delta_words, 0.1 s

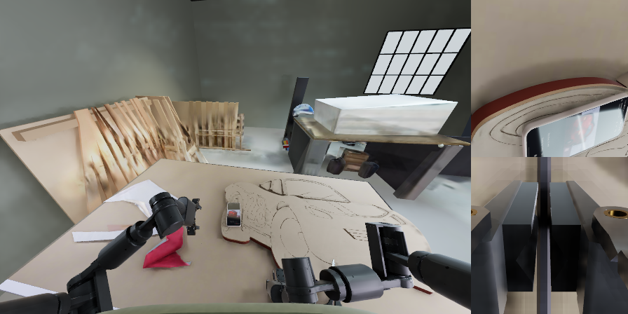R 154 729 262, 4 89 45, 100 0 -8, 5. L -181 616 480, 10 86 50, 0 -50 87, 75. Base. Camera 751, 0 50 87, 100 0 0

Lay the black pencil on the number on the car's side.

R left 2 up 32 away 8 tipaway 0 close 5 L right 0 tipaway 0 open 2 B500500500
